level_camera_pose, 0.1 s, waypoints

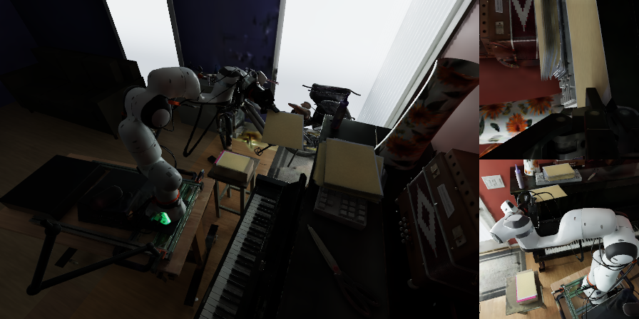R 155 482 790, 55 13 -82, -7 99 11, 4. Camera 1102, 0 70 71, 100 0 0
R539621448555513418493599511004

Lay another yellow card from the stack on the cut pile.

R552605439537515408494599514000
